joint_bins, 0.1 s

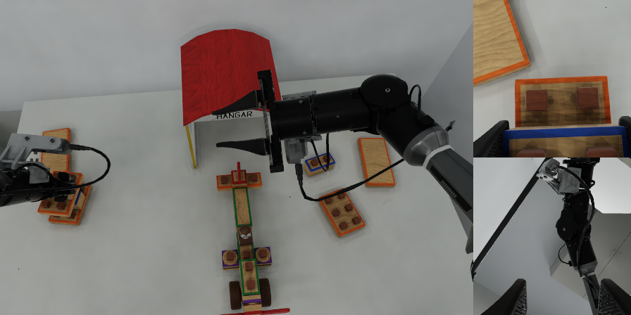R joints 14 100 -83 82 68 45, 344 18 325, 9 97 -21, -83 -4 -56, 44. L joints 17 101 -62 -32 31 56, 406 364 96, 48 -10 -87, -21 -98 -1, 63. Camera 31 36 772, 50 -6 -86, -11 -99 0

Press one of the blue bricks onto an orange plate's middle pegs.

128 128 128 128 128 128 123 128 128 129 128 127 129 62
